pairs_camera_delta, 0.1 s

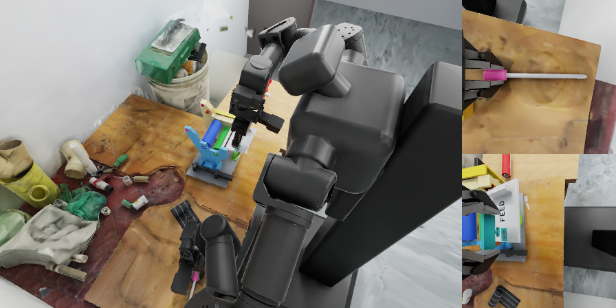R 30 -53 1040, -11 55 83, -39 75 -54, 59. L -115 396 946, -1 75 66, -98 -14 15, 18. Camera 1028, 0 -58 -82

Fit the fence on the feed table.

R: position x=-1 y=+6 z=+3 rotation rx=+1.0 ry=-0.6 rz=-0.2 grip=-41 | L: grip=-18
